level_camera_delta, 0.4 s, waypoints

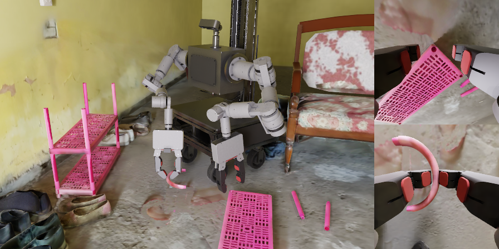R -113 961 1714, -2 97 -26, -100 0 9, 3. L 244 926 1579, 14 99 5, 85 -15 50, 106. Camera 1042, 0 34 94, 100 0 0

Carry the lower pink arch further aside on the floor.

R409478598517482518497 L500500500500500500499
